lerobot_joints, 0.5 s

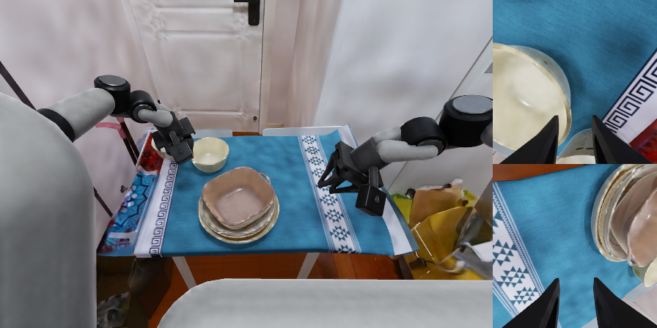R joints -34 76 -41 -127 -36 -43 -43, 395 -114 135, 7 49 -87, 12 86 50, 29. L joints -46 43 -39 -70 -43 -54 -58, 560 233 69, 10 -20 -98, -43 87 -22, 28. Torso joints 560. Base. Camera 63 60 547, 69 0 -72, 1 -100 0
{"right_j1.pos": -33.6, "right_j2.pos": 75.6, "right_j3.pos": -41.4, "right_j4.pos": -126.9, "right_j5.pos": -36.3, "right_j6.pos": -43.5, "right_j7.pos": -42.6, "right_grip.pos": 33, "left_j1.pos": -46.0, "left_j2.pos": 42.6, "left_j3.pos": -39.1, "left_j4.pos": -69.7, "left_j5.pos": -42.9, "left_j6.pos": -53.5, "left_j7.pos": -58.2, "left_grip.pos": 31, "t1.pos": 560.0, "forward.pos": 0.0, "left.pos": 0.0, "turn_left.pos": 0.0}

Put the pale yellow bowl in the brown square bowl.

{"right_j1.pos": -33.6, "right_j2.pos": 75.6, "right_j3.pos": -41.4, "right_j4.pos": -126.9, "right_j5.pos": -36.3, "right_j6.pos": -43.5, "right_j7.pos": -42.6, "right_grip.pos": 34, "left_j1.pos": -42.9, "left_j2.pos": 41.1, "left_j3.pos": -35.3, "left_j4.pos": -70.6, "left_j5.pos": -45.5, "left_j6.pos": -53.8, "left_j7.pos": -58.2, "left_grip.pos": 0, "t1.pos": 560.0, "forward.pos": -0.1, "left.pos": 0.0, "turn_left.pos": 0.0}
